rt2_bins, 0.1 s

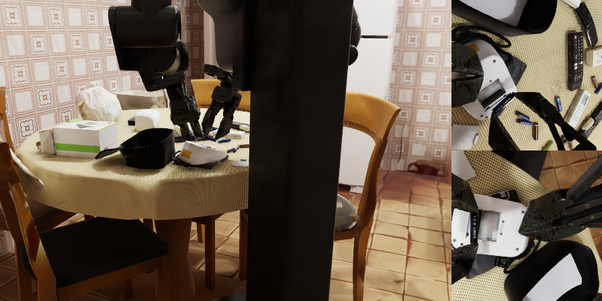R 188 10 75, -11 45 -89, 94 32 5, 44. L 162 83 83, 48 -43 -77, -42 -88 23, 0. Camera -1059 612 435, 85 -45 -28, -46 -89 0

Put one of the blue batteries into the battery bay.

0 126 129 127 129 129 125 169 128 128 128 128 128 128 255
